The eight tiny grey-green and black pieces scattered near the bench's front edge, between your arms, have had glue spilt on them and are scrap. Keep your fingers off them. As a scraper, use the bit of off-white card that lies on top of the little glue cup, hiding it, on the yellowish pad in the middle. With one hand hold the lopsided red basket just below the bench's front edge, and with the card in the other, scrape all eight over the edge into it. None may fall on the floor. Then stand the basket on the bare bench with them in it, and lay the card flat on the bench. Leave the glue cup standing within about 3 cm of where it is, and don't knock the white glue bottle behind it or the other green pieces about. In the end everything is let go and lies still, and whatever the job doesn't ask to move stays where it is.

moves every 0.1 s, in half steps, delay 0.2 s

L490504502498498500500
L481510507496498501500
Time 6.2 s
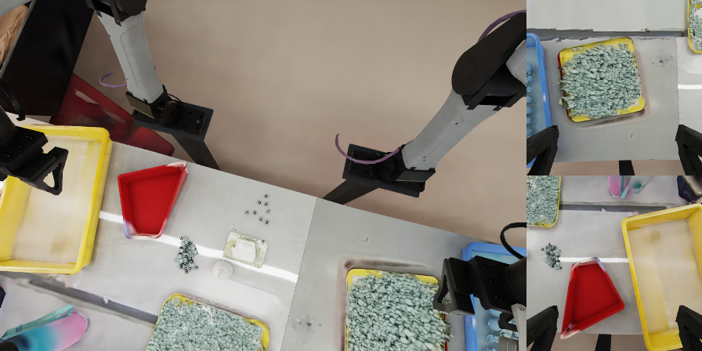C577 R404610272488588454403500525090 L574609223486587453404500527090

L460522514490494501500
L444524523484492502500
L434522525478488504500
L437520518474484505500
L441520511474480505500
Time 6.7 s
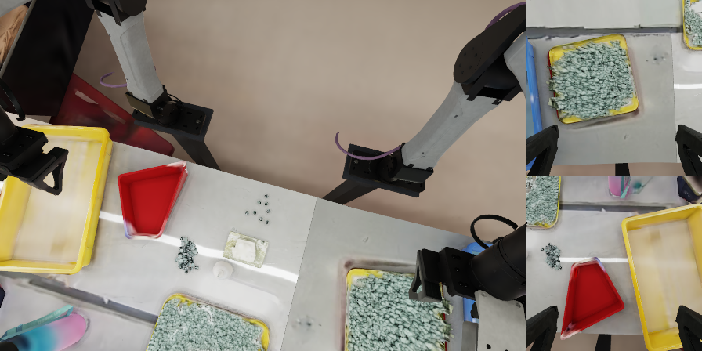C577 R404610272488588454403500525090 L568614225486587452404501528090

L442522509474476505500
L442522507472474505500
L442522509471474507500
L442520509471472507495
L444518506469472508495
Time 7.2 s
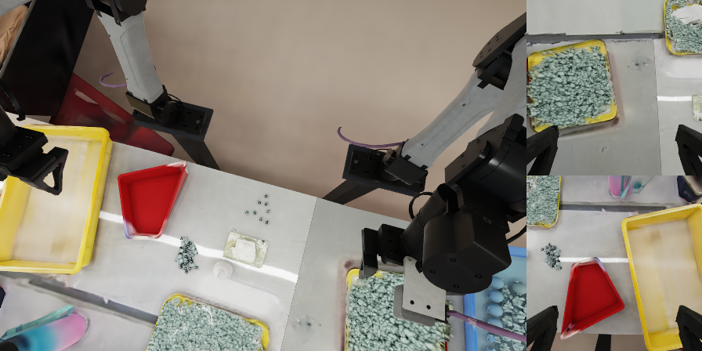C577 R404610272488588454403500525090 L550623233487580442404503527090

L442518507469472508500
L442524507471472507500
L442528507473472507500
L442528507471472507500
L442526509471474507500
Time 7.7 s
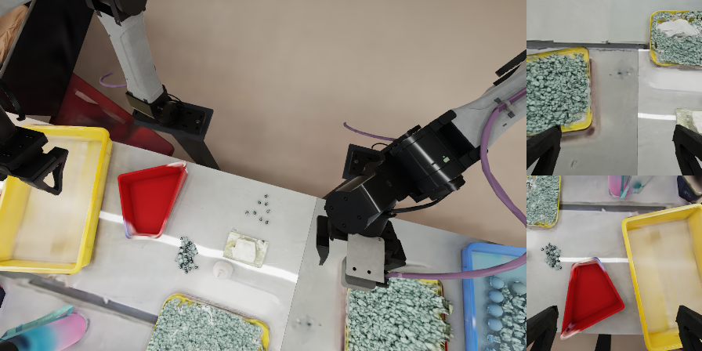C577 R404610272488588454403500525090 L534630238489571430402505520085

L441528511470474506500
L441526513470476506500
L441526513471476507500
L438516514470478510500
L433510513468480512500
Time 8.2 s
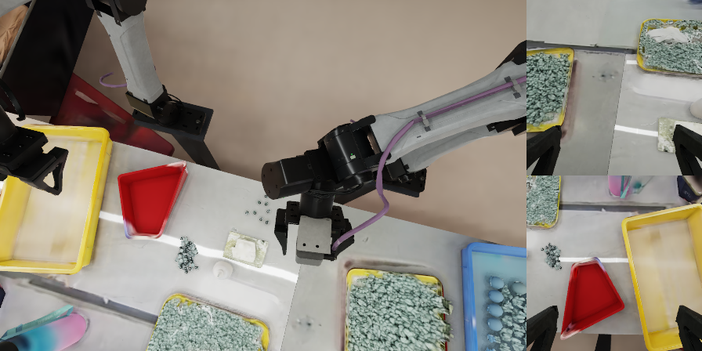C577 R404610272488588454403500525090 L519639243496562421401507511085

L432510515468480510495
L436514514469482508495
L438516516470482506500
L442518517469484502500
L445522518471484499500
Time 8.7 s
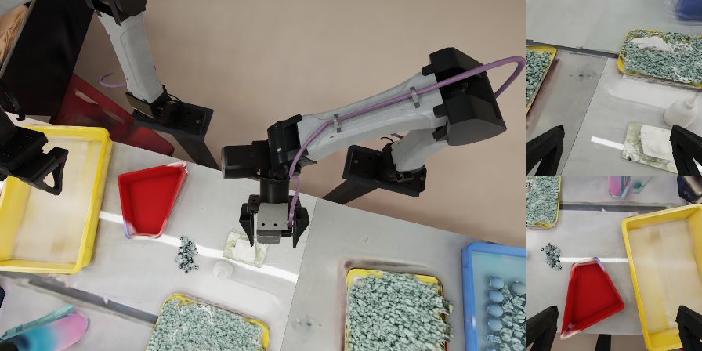C577 R404610272488588454403500525090 L502647248499550414400502502081

L456520515472486497500
L466526511474488494500
L474526505473490492500
L486520502477492491500
L499520496481496488500
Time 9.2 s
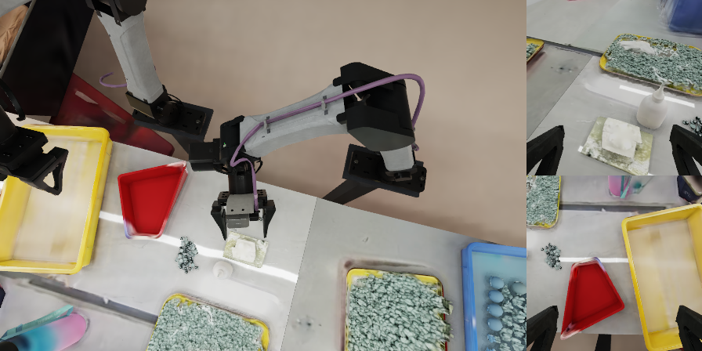C577 R404610272488588454403500525090 L488655252505540408400496493081

L506518492484498487500
L506518490486500487500
L504514491489500488500
L506514490489502488500
L505510488489502490500
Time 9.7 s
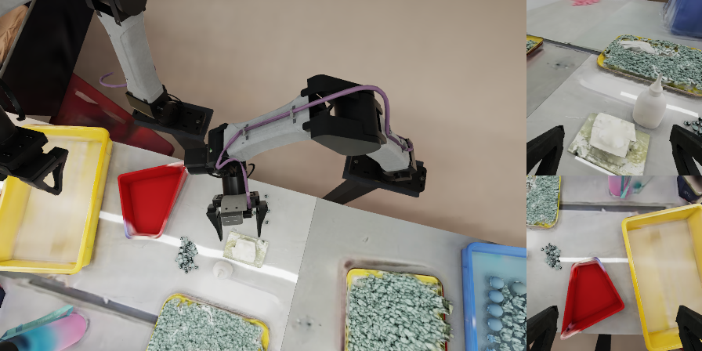C577 R404610272488588454403500525090 L486661251508535407401496490081

L507512488491502488500
L514518488492502485500
L515518488491502482500
L517520485491500482500
L517520485491500482500
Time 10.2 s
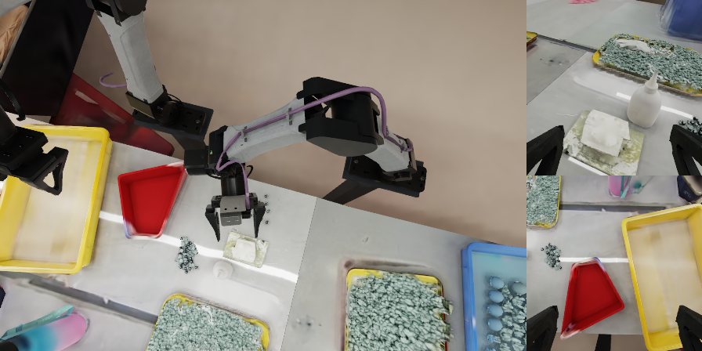C577 R404610272488588454403500525090 L484663251506534406401492491081

L517516487491500482500
L518510489491502482500
L518504491493502481500
L518504491493502481500
L516500492494500483500
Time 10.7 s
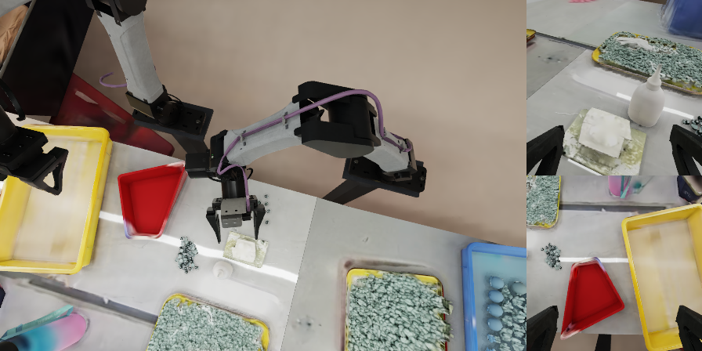C577 R404610272488588454403500525090 L484666250506533406401492491081

L516500492494500483500
L517500494494500483500
L514502497495500487500
L510502498498500490500
L506500499
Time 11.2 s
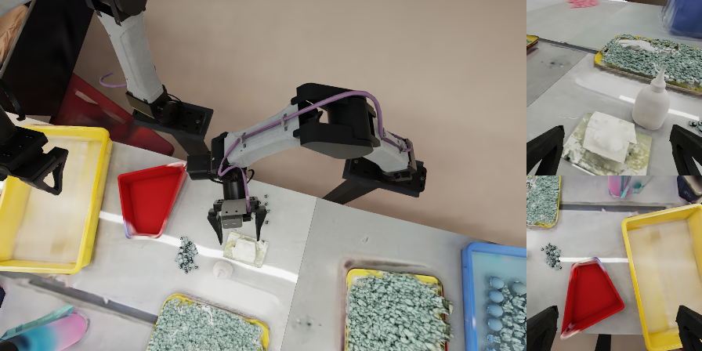C577 R404610272488588454403500525090 L485666249508531405400496491081

hold
hold
hold
hold
R507510502502500500490 L499514494
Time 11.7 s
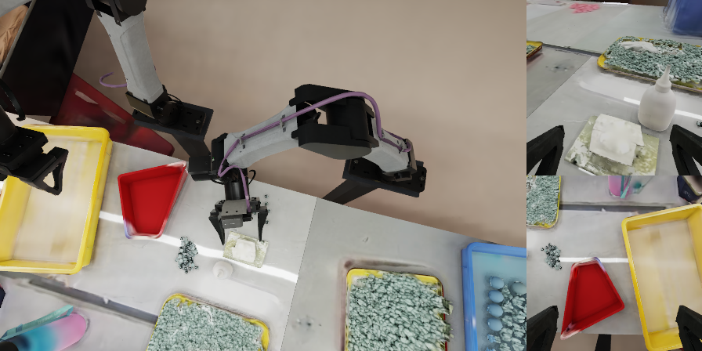C577 R404610272488588454403500525090 L486666249509529405400500491081

R514520505504502499490 L499526488
R528544511508502498485 L499546480
R541558516510504498490 L495560472
R532542512506506499495 L491546480
R530540511506508499490 L486534485500502508500
R531546509506510499490 L481524490499504511500
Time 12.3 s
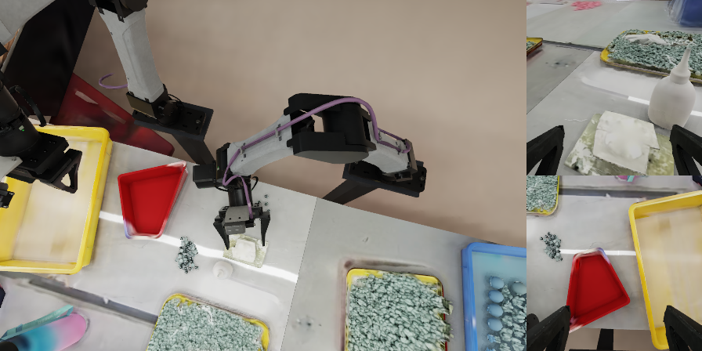C577 R409618274490591459403500523071 L489673246511529405401504490081

R543564516509508496494 L483524492499502511500
R546568517509510496489 L485522491498502509500
R541566516510512498490 L486516493500500508500
R541564514508512498495 L488510495500500506500
R541566514508514498491 L489504497500500508500
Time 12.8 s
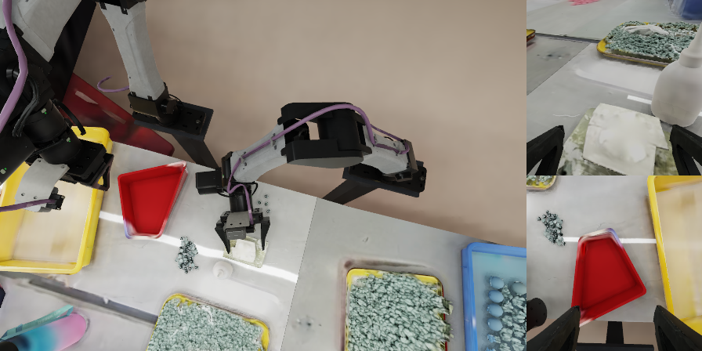C577 R418630277492594467403500524053 L488679244510530405400503491081

R541566514508514498491 L487502499500502508500
R541566514510514498495 L487500499500502508500
R541566514510514498500 L489500499500500506500
R540564512510514498500 L489498499500500508500
R527548510506512499500 L490498501500500506500
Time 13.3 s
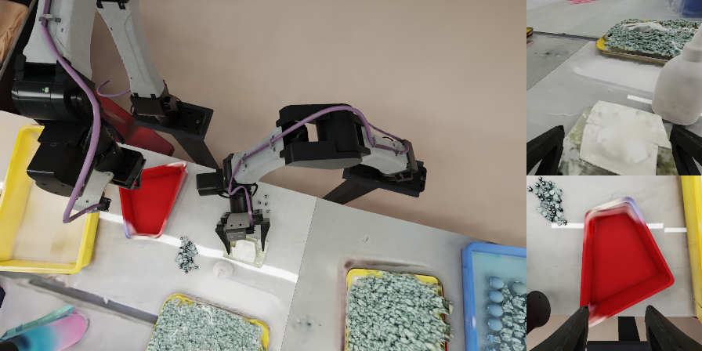C577 R427645280494597476404500527042 L488680243509530405400503491081

R518536506504512499500 L490498501500500506500
R514528505504510499500 L492498500
R509520504504508501500 L494498500499500504460
R503514505504506501500 L496498501499500502460
R500506506 L498500500500500500460
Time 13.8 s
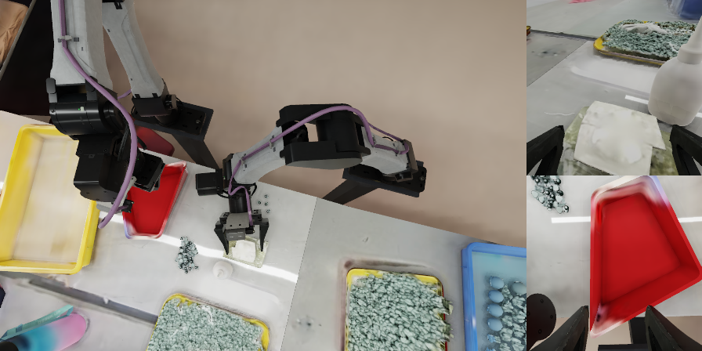C577 R433653281495598479405501530042 L487680243509530405400501491081

R498506509 L500500500500500500460
R496506509 L500500500500500500460
R498506509 L502502501500500498460
R498504509 L502492501
R498502507 L503482503
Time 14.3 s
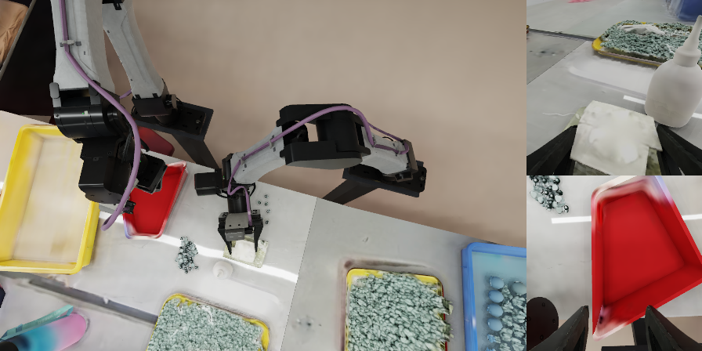C577 R434655281495598480405501532042 L486679243508530405400500491058

R498502507 L503470503
R499500504 L501460504
R499500504 L499454504
L497450505
L495446503500500506490
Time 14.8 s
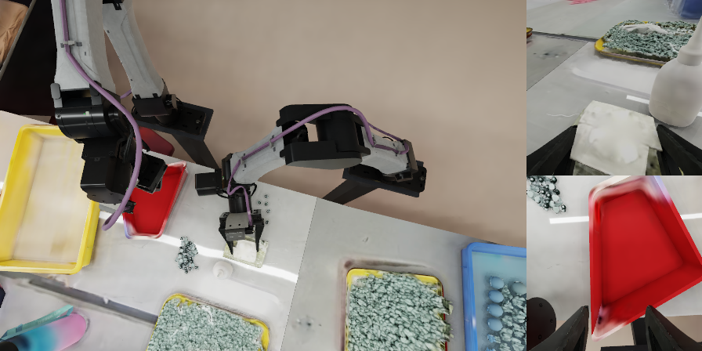C577 R433655281494598480406501533042 L487679243509530405400503491058

L495442503500500508490
L495442503498500509490
L495444503498500509490
L495450503500500508490
L495456503500500508490
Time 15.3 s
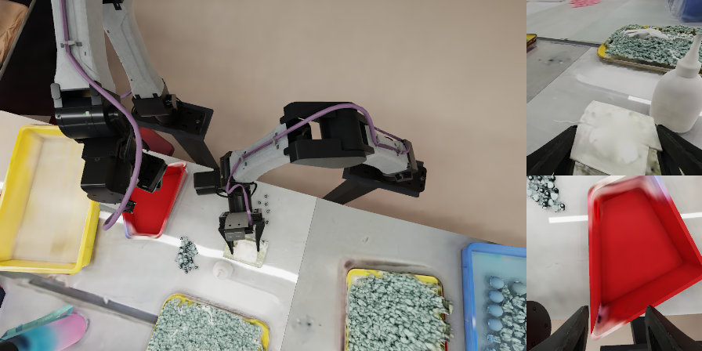C577 R433655282494598481406500533042 L488676243510530405401504491058

L495460503500500508490
L495462503500500508490
L495464503500500508490
L495464503500502508490
L495468503500502508490
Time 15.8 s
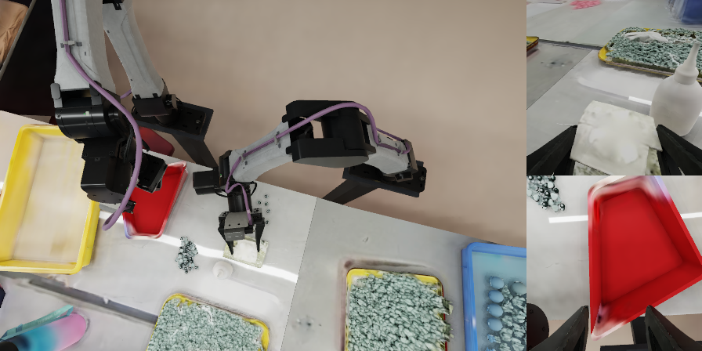C577 R433655282494598481406500533042 L488674243511529405401504490058

L497482503
hold
L503512503
L503512503
L502510501
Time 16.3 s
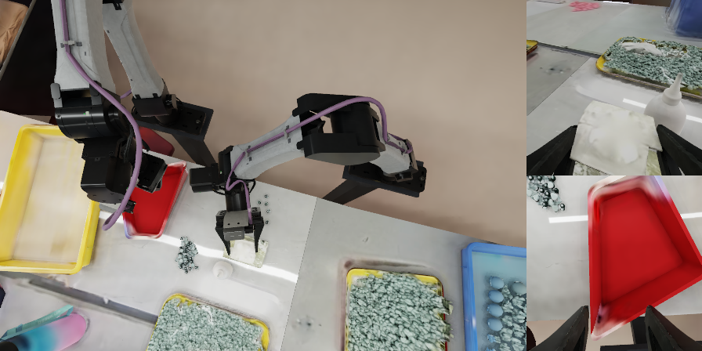C577 R433655282494598481406500533042 L487668243509530405400498490058

L500510500
L500508500
L500508500
L502506500
L502506500
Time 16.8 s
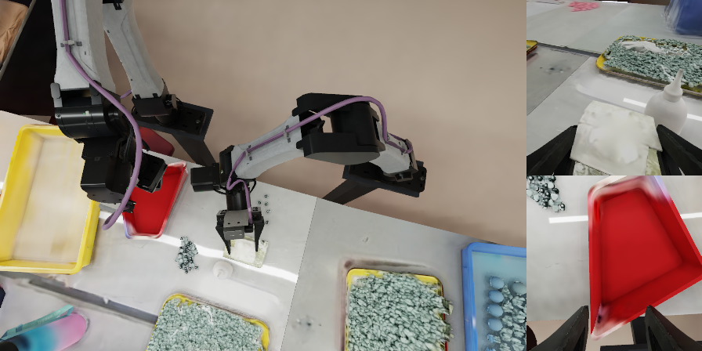C577 R433655282494598481406500533042 L487669243508530405400499491058

L502506500
R506510499499500502500 L514504498505498497490
R511522495500500506500 L526502495511498495490
R519542493499500511500 L552494493525498492490
R525554485496502516500 L571480488537500492490
R516544483495504514500 L550466487531498500490
R515546478493506514500 L538464486536498503490
R516548473490508517500 L533478493541500498490
R516566473492506517500 L538494503551500489490
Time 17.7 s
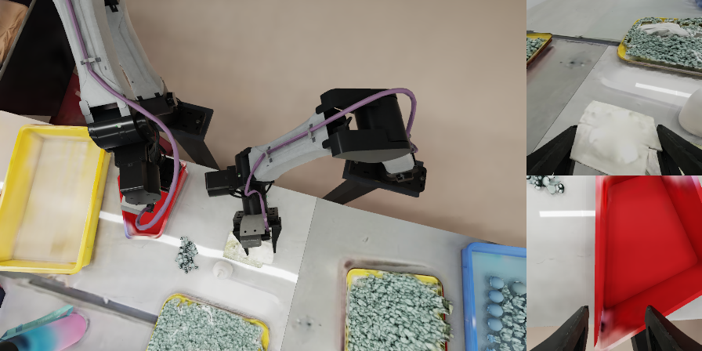C577 R438663283488598483405494529042 L498668242512542410401508491058

R509576471491506513500 L534494506555500488490
R495570466490508509500 L521496511559500487490
R492564463489506505500 L512494515559500489490
R495542464488504501500 L506490517559500489490
R494528470490502501500 L511490518559500489490
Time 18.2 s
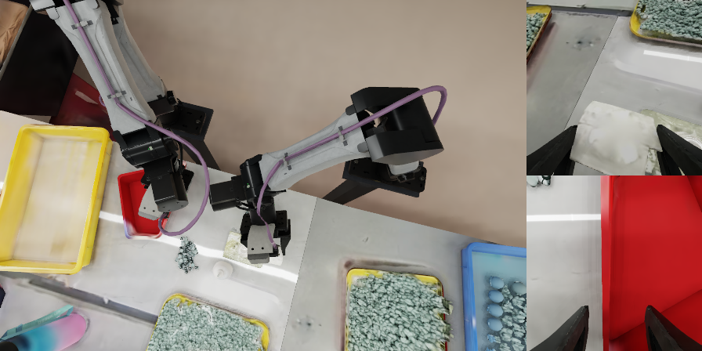C577 R440676281480597483406486530042 L503668242516565426402517494058

R496512476492502500500 L516492521561500487490
R494508485 L518496522560500485490
R494508493 L519502524561500482490
R495508497 L521508526563500480490
R494508500501500504460 L524512529563500480490
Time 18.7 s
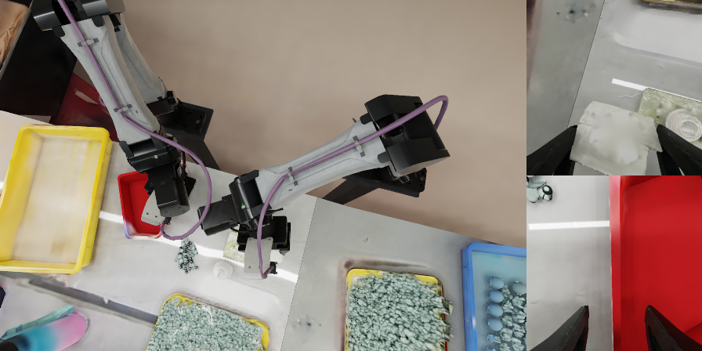C577 R440680277481596478406489532042 L503666243520585451403523500058

R494508500501500504460 L526508528561500480490
R494506501501500504481 L522504528549500483490
R494506501 L519500526540500488490
R494506501 L516498523529500491490
R496506501 L515498517519500493490
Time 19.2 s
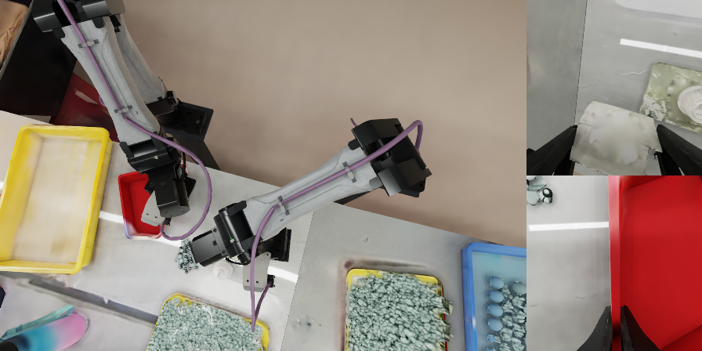C577 R440681277481596478406489532005 L505668245528594479405530508058

R496506501 L511498510511498495490
R496504501 L508498506507496496490
R496490501 L507498502507496496490
R496474501 L507498502505496497490
R496456501 L504498501504496499490
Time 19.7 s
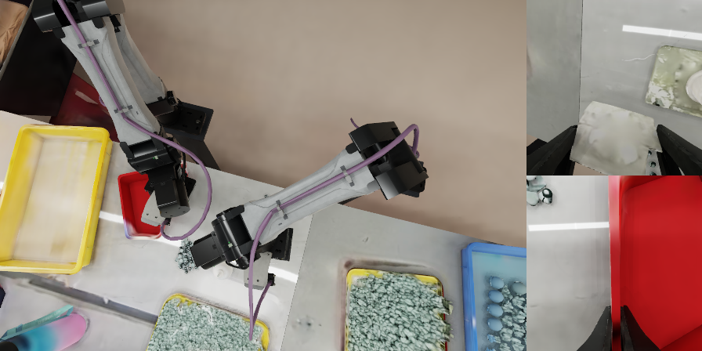C577 R440681277481596478406488532005 L506668247530594485406532512058

R497442497 L504498501
R500432492
R502436491
R501446496
R500454498
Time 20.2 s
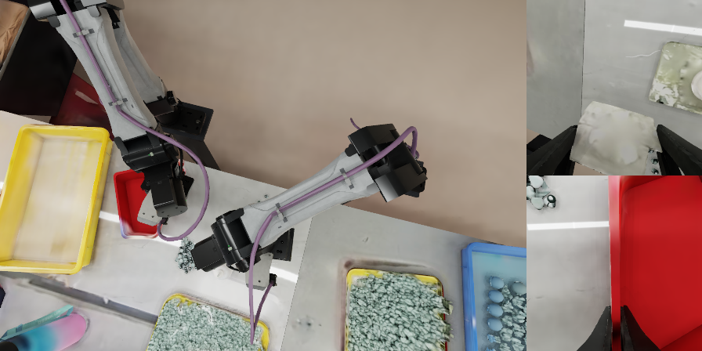C577 R440675277480596479406487532005 L507668247532594488406533512058

R501456496
R500456494
R502456491
R502454491
R502460491
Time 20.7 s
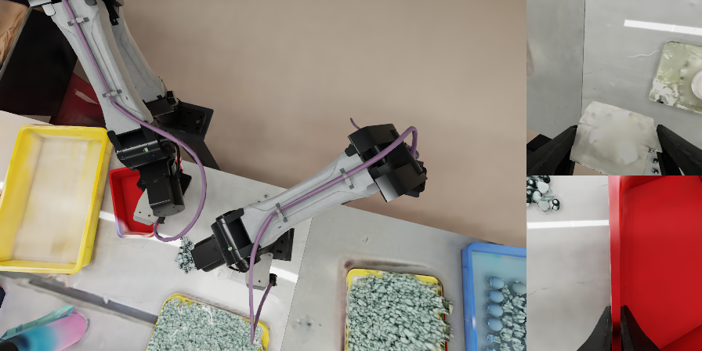C577 R439671278479596481406486532005 L507668247532594489406533512058

R502466491
R502470493
R502472491494500500496
R503472489493500498496
R503476489493500498496
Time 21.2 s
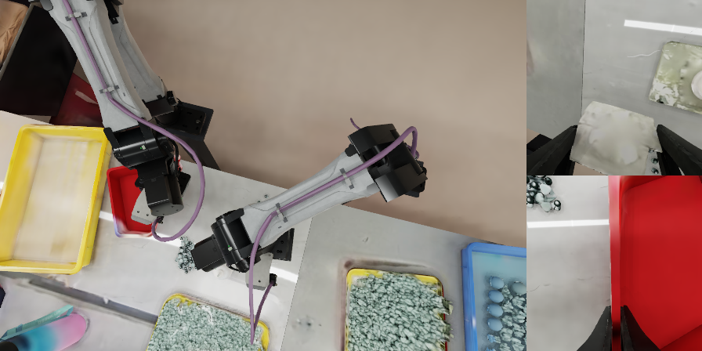C577 R439669278479596481406486532005 L507668247532594489406533512058

R503486495
R500496500
hold
hold
hold
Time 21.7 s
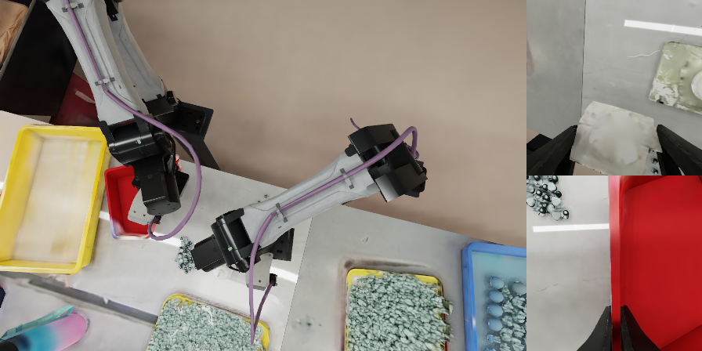C577 R440666277480596478406488532005 L507668247532594489406533512058

hold
R513498509500494500496
R524498521500488500496
R544496542500480502496
R557498560500474502496
R553506571505474503496
R549510576507476504496
R546512575506478507496
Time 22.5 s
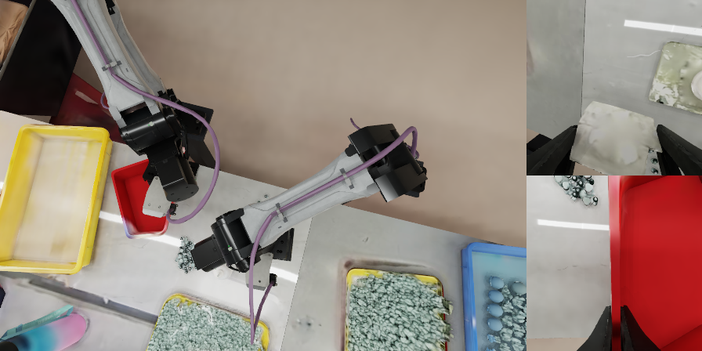C577 R448663281484595473402489519005 L507668247532594489406533512058

R550512576505478505496
R529512559505488505496
R530512554503490505496
R539512554503488505496
R555512560503480505496
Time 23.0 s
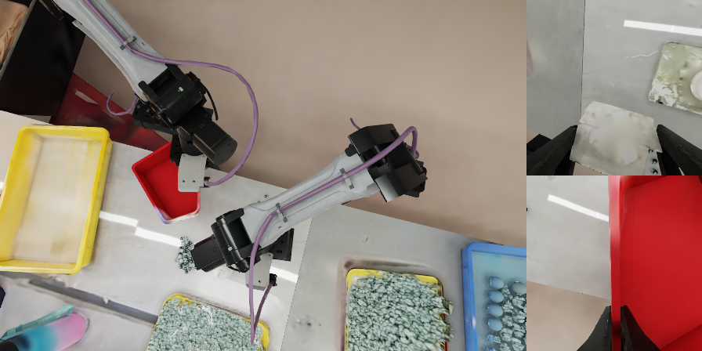C577 R460662293490595471401489498005 L507668247531594488406533512058

R536512544503488505496
R540508537501490504496
R551502538500488502496
R566502547499482502496
R549504537500488502496
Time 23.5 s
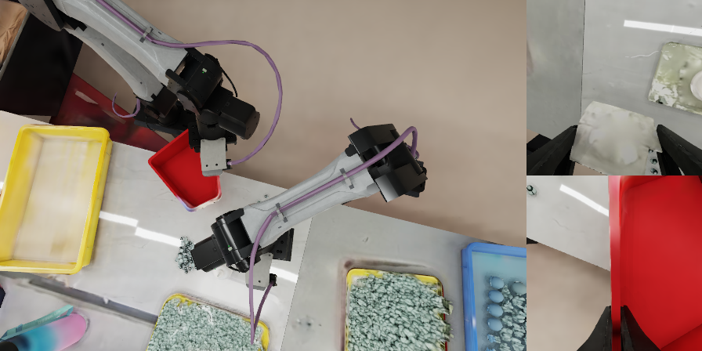C577 R470664302492595471402487483005 L507668247531594488406533512058

R546506536500490502496
R553506538499486502496
R568506547499480502496
R553504536499486502496
R552506532499486502496
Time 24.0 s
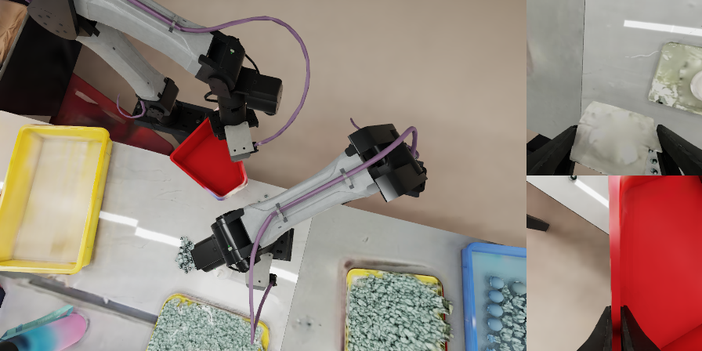C577 R481663309496595470405487471005 L507668247531594488406533512058

R556508533499484502496
R571510544499476502496
R554510532500484502496
R555512529500482500496 L496502501
R560514532499478502496 L493502504
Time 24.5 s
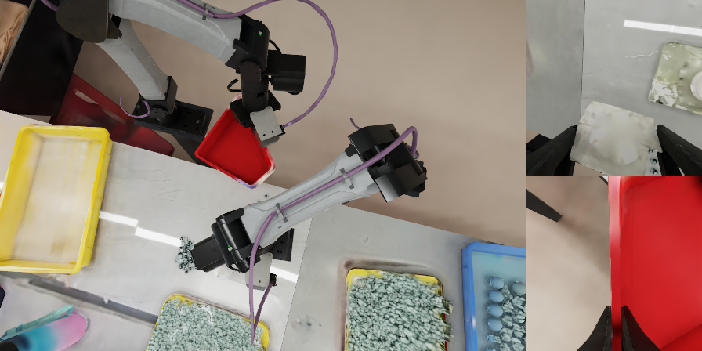C577 R496663318501595470411487455005 L507668247531594488406533512058

R575516543499472502496 L491504504
R558514535499478502496 L493506506
R551528528499480502496 L485514512
R548546527499478504496 L474522519
R544550528499480504496 L472524522503500495490
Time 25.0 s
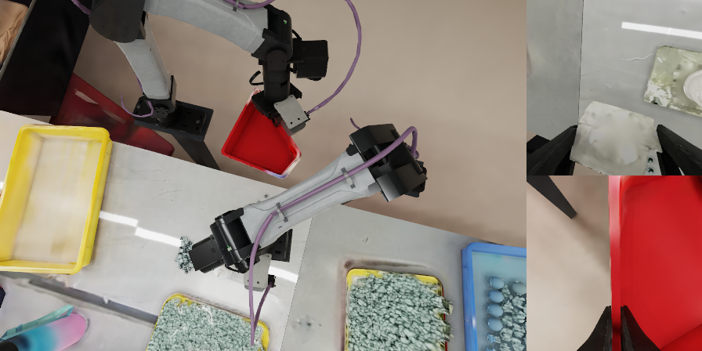C577 R509664324506595470418487444005 L505667247530595488405531511058

R535566522500484502496 L473530530504502493490
R522576513500490500496 L475530531506500490490
R513590509500494500496 L473530532506500490490
R498608509501494504496 L474530534506500492490
R494612510 L476532537508500490490
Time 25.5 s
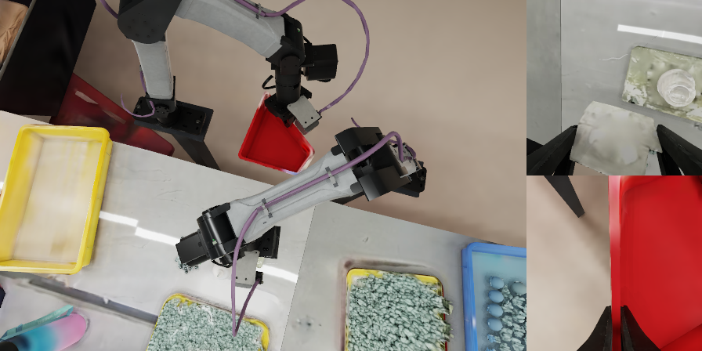C577 R516673326508595470423487437005 L498669248528595486405529510058

R498610509 L476532537508500490490
R500582508 L485528531508500492490
R500582508 L486530535508500490490
R498586507 L481530538508498490490
R491586506 L478532537506498492490
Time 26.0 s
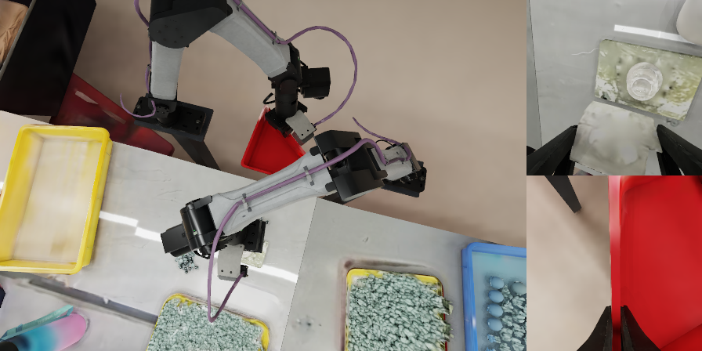C577 R516691326507595470424486436005 L491672251528595485405529511058

R479574491 L485538545508500490490
R479554474 L495540551508500490490
R478536464 L500538549508500490490
R475528459 L508536547508500490490
R473526466501498506496 L512534540506498492490
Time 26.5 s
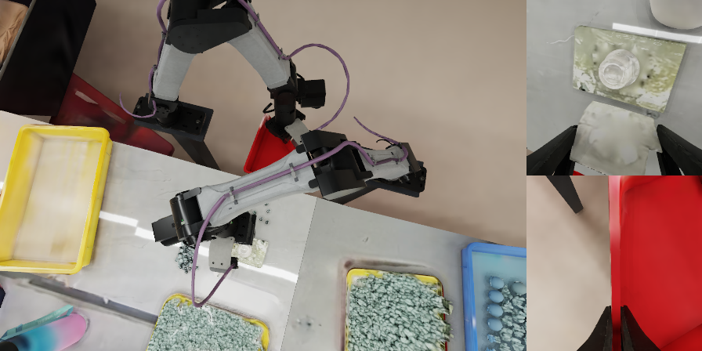C577 R517701325509595470424487436005 L485675255528595485405530511058

R473522476501496506496 L515534535506498490490
R476520486501496506496 L514530530506498492490
R475518490501496506496 L509526529505500495490
R475518492503496505496 L512526532507500494490
R475516490503498505496 L513526534507500494490
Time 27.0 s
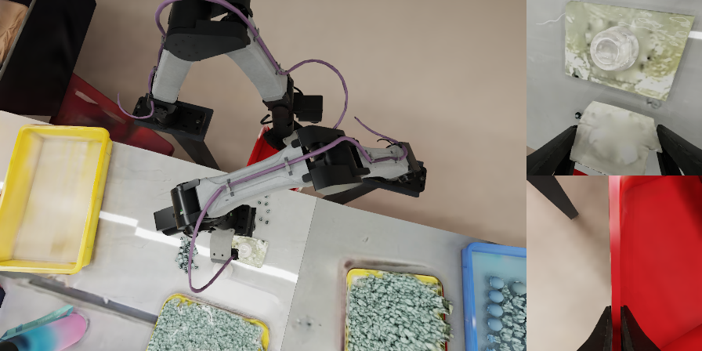C577 R515702317509595469424487436005 L486677259530595486405531510058

R477514491503498505496 L508520533505500497490
R481514499503498505496 L507516529
R481514505503498505496 L507514529
R482514509 L506510525
R484514508 L505506521
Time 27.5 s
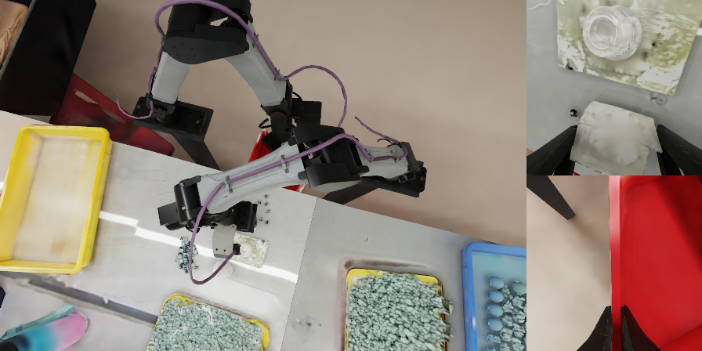C577 R514703314509595469424486436005 L487680261531594487406532510058

R484512508 L505504519
R484512508 L507502519
R484512508 L507502519
R487510505 L506500515
R493508504 L502496510
